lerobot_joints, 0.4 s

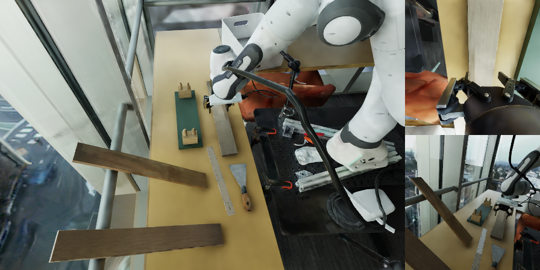R joints -7 37 -18 -119 20 152 42, 511 -249 24, -2 -1 -100, 99 16 -3, 85. Camera 569 499 827, 2 -60 -80, -100 -3 0
{"j1.pos": -6.7, "j2.pos": 37.5, "j3.pos": -17.6, "j4.pos": -119.2, "j5.pos": 20.1, "j6.pos": 152.4, "j7.pos": 41.7, "grip.pos": 96}

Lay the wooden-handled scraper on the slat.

{"j1.pos": 4.4, "j2.pos": 18.8, "j3.pos": -23.3, "j4.pos": -132.0, "j5.pos": 10.8, "j6.pos": 146.4, "j7.pos": 54.2, "grip.pos": 97}
